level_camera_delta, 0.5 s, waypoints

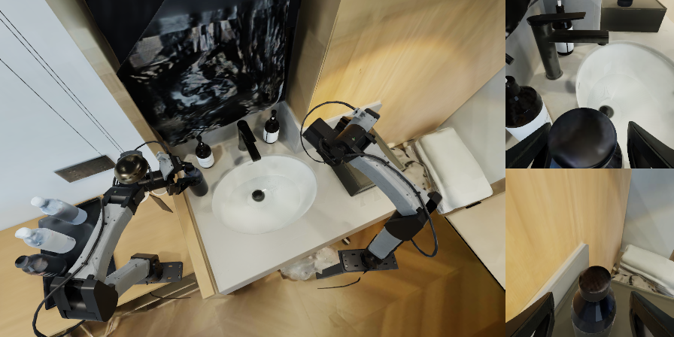R 333 608 467, 65 23 72, 74 2 -68, 60. L -205 733 371, 82 37 43, 47 -1 -88, 59. Camera 889, 0 89 46, 100 0 0

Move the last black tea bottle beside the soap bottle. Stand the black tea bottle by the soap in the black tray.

R535542532498499498499 L497504504500497503501
